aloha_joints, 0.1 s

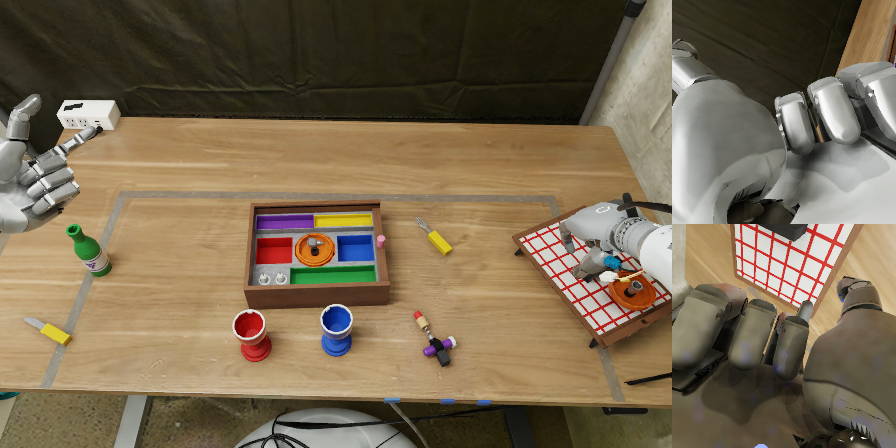R joints -83 -63 28 -115 -40 11 47, 478 -429 169, 1 -26 -97, -100 9 -3, 30, tips -64 -144 227, -60 -184 228, -31 -147 129, -10 -149 125, 9 -156 118. L joints 80 59 -41 -114 -131 45 28, 525 339 441, 53 -75 40, 45 -15 -88, 95, tips -64 112 217, -67 226 217, -20 149 122, 1 151 118, 20 157 110. Camera 26 -13 889, 59 0 -80, -1 -100 0
[1.401, 1.027, -0.719, -1.994, -2.293, 0.781, 0.496, 1.00, -0.064, 0.112, 0.217, -0.067, 0.226, 0.217, -0.020, 0.149, 0.122, 0.001, 0.151, 0.118, 0.020, 0.157, 0.110, -1.450, -1.095, 0.483, -2.010, -0.701, 0.192, 0.827, 0.32, -0.064, -0.144, 0.227, -0.060, -0.184, 0.228, -0.031, -0.147, 0.129, -0.010, -0.149, 0.125, 0.009, -0.156, 0.118]

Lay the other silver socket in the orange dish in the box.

[1.401, 1.027, -0.719, -1.994, -2.293, 0.781, 0.496, 1.00, -0.064, 0.111, 0.217, -0.067, 0.226, 0.217, -0.020, 0.150, 0.122, 0.001, 0.151, 0.118, 0.020, 0.157, 0.110, -1.482, -1.070, 0.522, -1.988, -0.737, 0.188, 0.815, 0.35, -0.064, -0.144, 0.227, -0.060, -0.184, 0.228, -0.031, -0.147, 0.130, -0.010, -0.149, 0.125, 0.009, -0.156, 0.117]
